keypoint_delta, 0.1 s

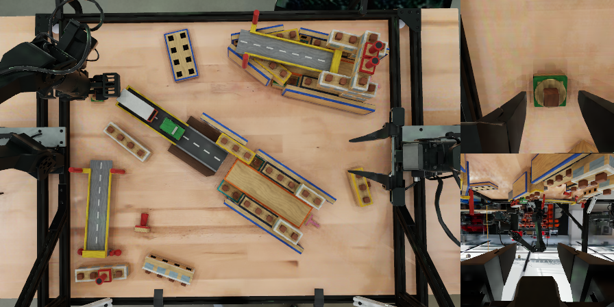R 245 642 7, -94 34 1, -1 1 -100, 54. L -347 816 169, 0 100 0, 100 0 2, 42. Camera 851, 0 100 2, 100 0 0

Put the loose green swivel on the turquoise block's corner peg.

R500500500500500504500500495 L500505500494500499504500499
